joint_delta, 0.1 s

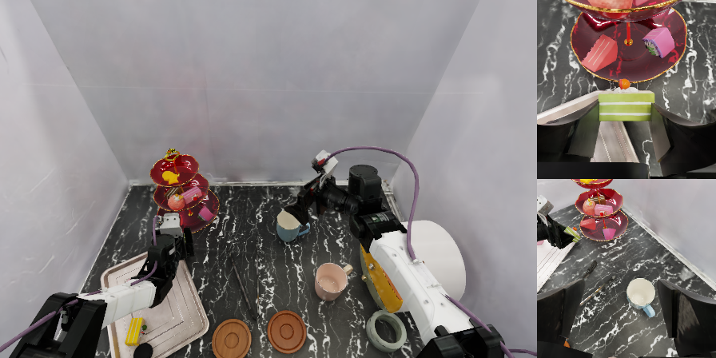R joints 12 88 81 -9 -40 -10, 424 -114 311, 60 77 -22, 79 -62 -1, 94. L joints -11 93 37 34 -17 -7, 427 262 84, 93 10 -35, 11 -99 -1, 55. Camera -52 -33 857, 70 0 -71, 0 -100 0

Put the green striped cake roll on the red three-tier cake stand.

R500500500500500500501 L492566568519469485459
